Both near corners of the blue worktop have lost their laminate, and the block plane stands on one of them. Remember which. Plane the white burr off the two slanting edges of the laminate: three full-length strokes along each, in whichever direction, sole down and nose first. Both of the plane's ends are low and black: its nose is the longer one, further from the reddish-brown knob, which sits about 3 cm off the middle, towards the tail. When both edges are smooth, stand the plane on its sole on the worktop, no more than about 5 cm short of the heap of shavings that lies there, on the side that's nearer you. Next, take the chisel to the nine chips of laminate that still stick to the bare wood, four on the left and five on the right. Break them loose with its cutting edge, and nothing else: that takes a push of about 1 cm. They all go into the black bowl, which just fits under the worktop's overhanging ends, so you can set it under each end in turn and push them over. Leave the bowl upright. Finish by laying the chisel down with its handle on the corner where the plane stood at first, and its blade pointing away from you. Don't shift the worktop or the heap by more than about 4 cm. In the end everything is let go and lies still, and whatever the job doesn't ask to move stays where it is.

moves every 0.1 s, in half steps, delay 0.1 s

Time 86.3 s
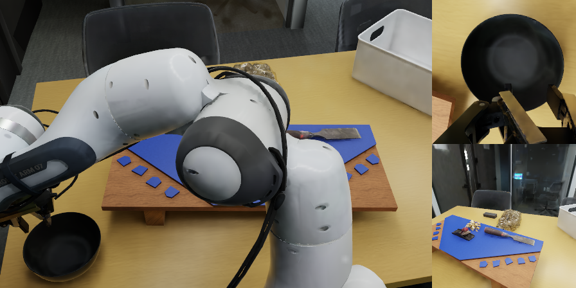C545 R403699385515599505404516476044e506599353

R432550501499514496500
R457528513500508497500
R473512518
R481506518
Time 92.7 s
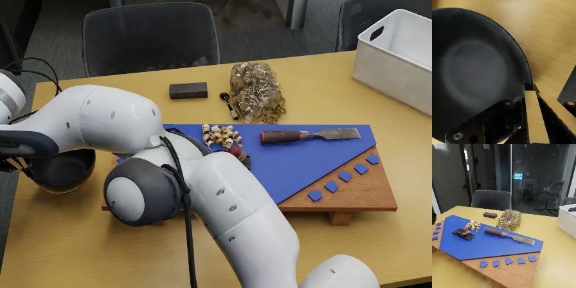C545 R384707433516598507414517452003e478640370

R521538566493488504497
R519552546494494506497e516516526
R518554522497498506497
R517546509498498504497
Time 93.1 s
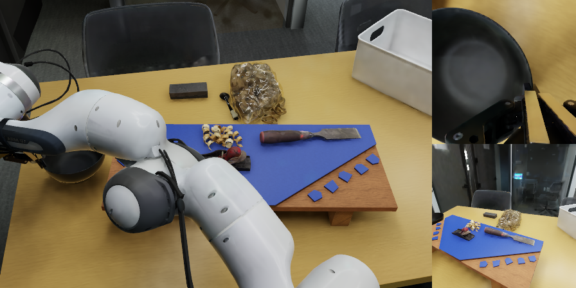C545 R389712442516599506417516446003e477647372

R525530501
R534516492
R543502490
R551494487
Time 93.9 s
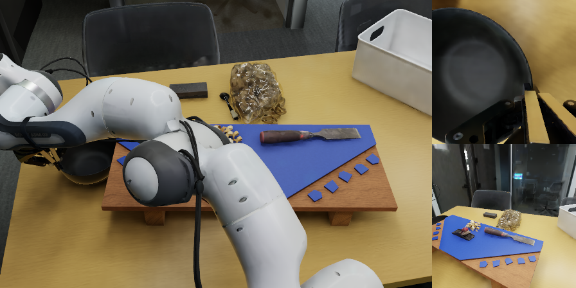C545 R397718447516599507419516444003e486637377

R547496471497506506497
R540496470497506506497
R526496470497506506497
R516496471497506506497
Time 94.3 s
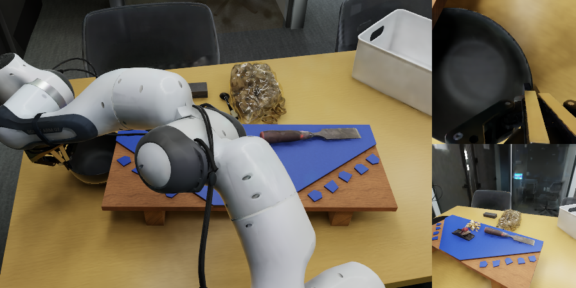C545 R403718447516599506419517443003e492631378

R509496472497506506497
R505496473498508507497
R505498476498508507497
R505496476498508507497
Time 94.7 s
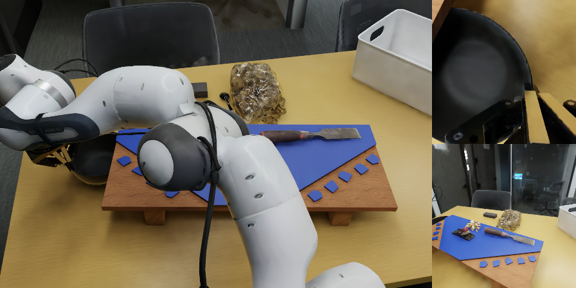C545 R404718446516599507419517444003e493629378

R510500476496504504497
R512508475
R513516473
R510518476
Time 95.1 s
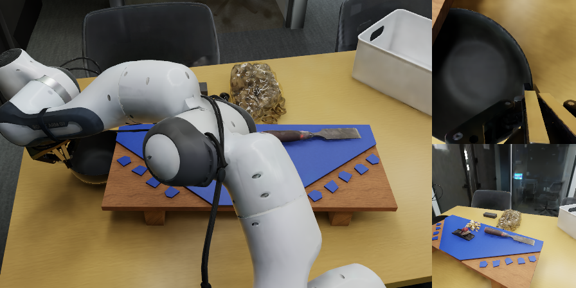C545 R404715445512599506417513446003e495626378

R503516483
R499512493
R497508500
R497504506
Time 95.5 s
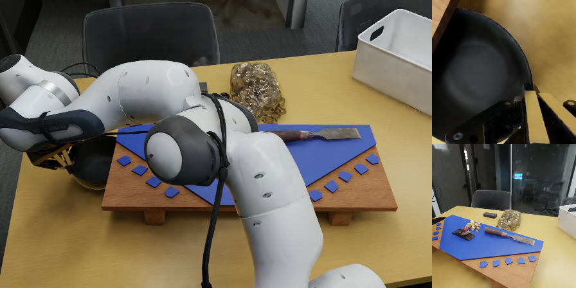C545 R405717442514599505417514445003e496625378

R496502507
R496502507
R496502507
R496502507
R496502507
R496502507
R497502506
R496502504
R497504503
R497504503
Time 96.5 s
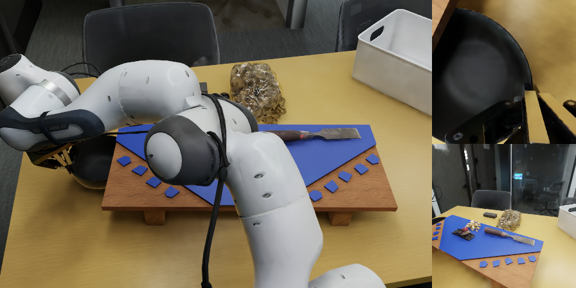C545 R405717443513599505417514446003e496625378

hold
hold
hold
hold
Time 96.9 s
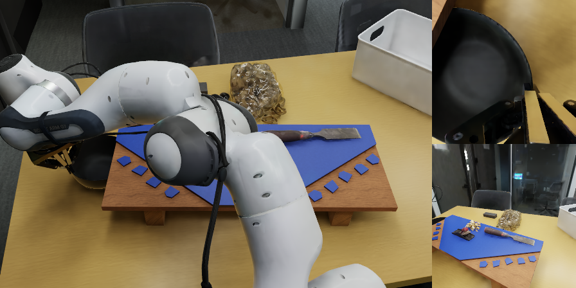C545 R405718443513599505417513446003e496626378

hold
hold
hold
hold
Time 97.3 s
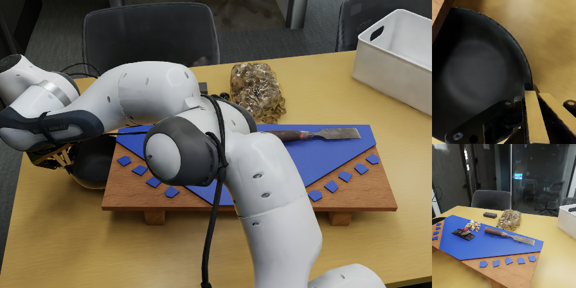C545 R404718443513599505417513445003e495626378

hold
R503498500501500499533
R503498500501500499533
R503498500501500499531
R503498500501502499522
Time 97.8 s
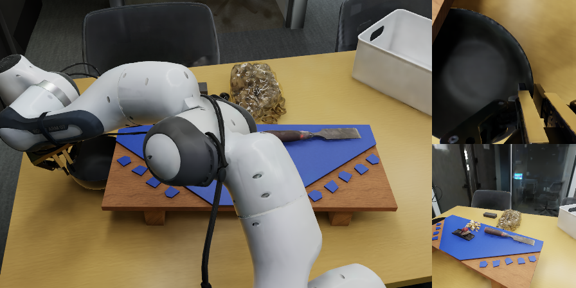C545 R404718443513599505418513445019e495626378

R501486499501502499513
R499472499
R510438499501504499500
R523406498501508499500
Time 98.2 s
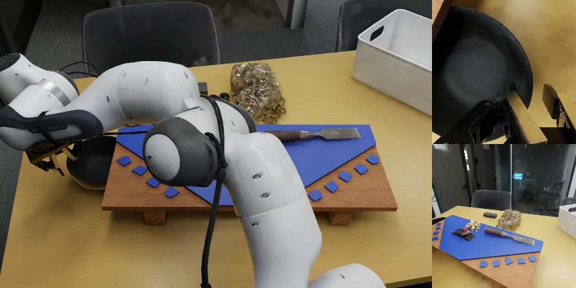C545 R404716443513599505417514445036e496625377

R565388499501520501500
R600378498501532504500
R647396498503550506500
R683416495504562507500
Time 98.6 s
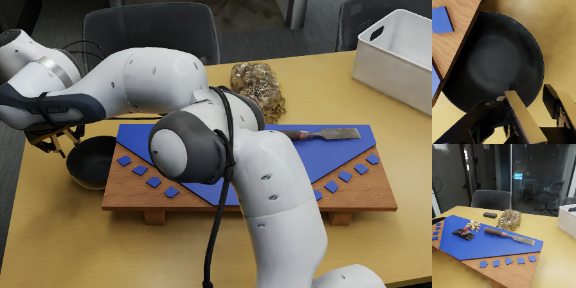C545 R410701447512599507413514453036e500619375

R701440491507572507500
R705456487511580509500
R707470482515588507532
R708476481518592505532
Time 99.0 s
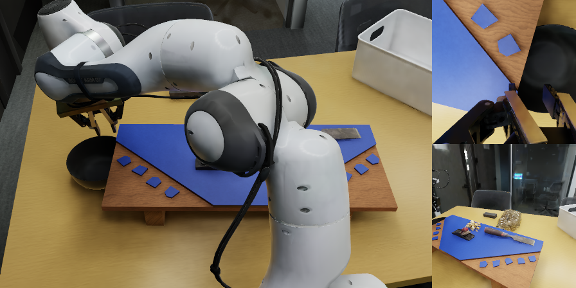C545 R435690452510599506402511485037e515604368

R708480481520596503530
R706480481523598503520
R701484482521600502511
R698486485523600501500
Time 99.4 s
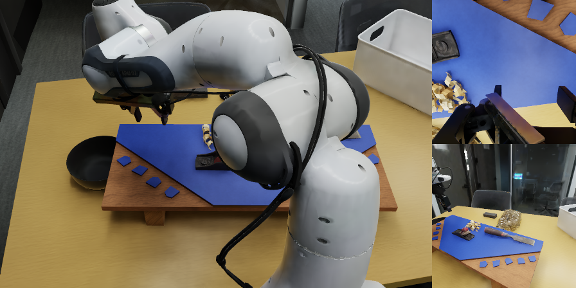C545 R465685456513599510405509531067e525593355

R694490486521598499500
R691494489521596499500
R688498492520592495500
R688502495519588493500
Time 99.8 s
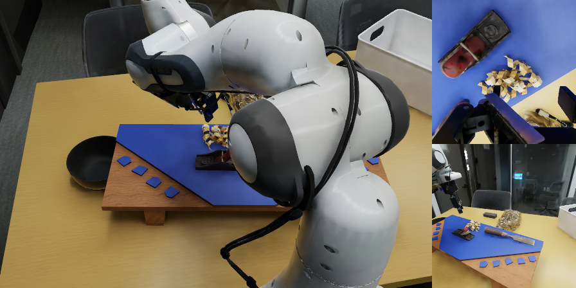C545 R497681458521597511435505576068e531589345

R688510498516582490500
R690518499514576489500
R678534499512564489500
R666548497507554490500
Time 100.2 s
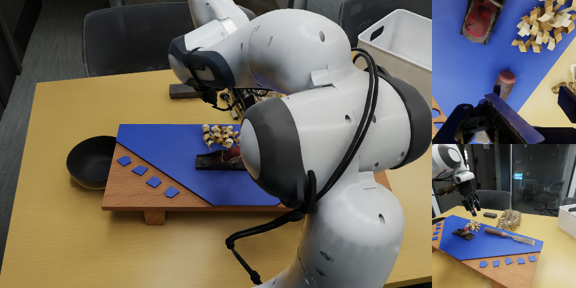C545 R526681461530595508468502595068e535588343

R623556496507538493500
R585560499504526496500
R541550497504514499500
R516536496504508499500
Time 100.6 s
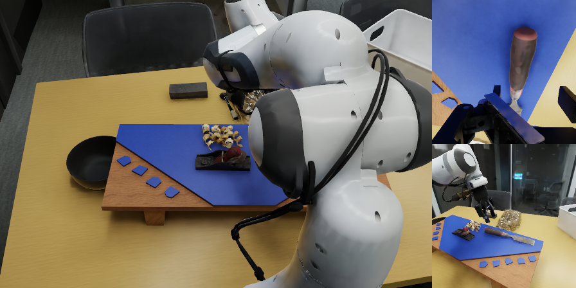C545 R542686461533594505482501598068e537588344

R503524494504506499500
R502516493504504499500
R500516492
R500516492
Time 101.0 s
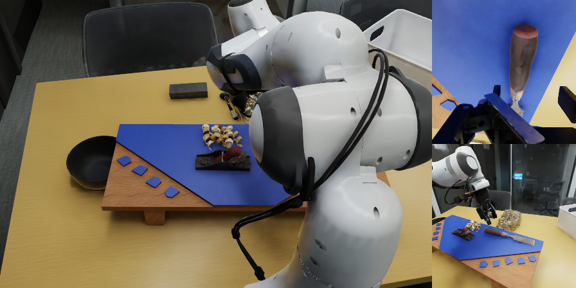C545 R543687462533594505483501599068e537589345

R502514490
R503508492
R503502494
R502496496
